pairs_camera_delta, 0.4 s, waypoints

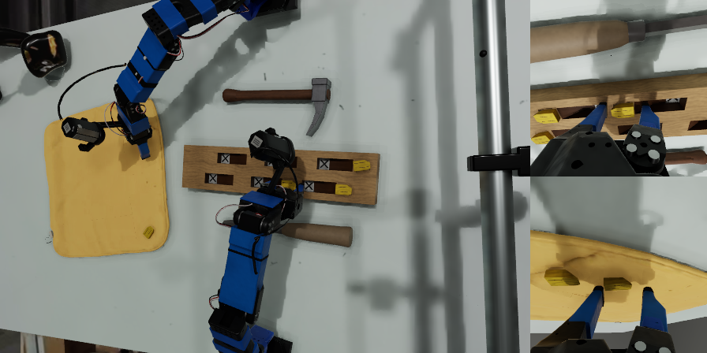R -257 -68 820, -16 40 90, 52 81 -27, 37. L 41 21 688, 42 -26 87, -90 -18 39, 41. Camera 699, -38 1 -93

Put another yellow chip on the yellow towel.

R: position x=+1 y=-1 z=+2 grip=+1 | L: position x=-5 y=-3 z=+6 rotation rx=-0.2 ry=+0.1 rz=-1.3 grip=-17
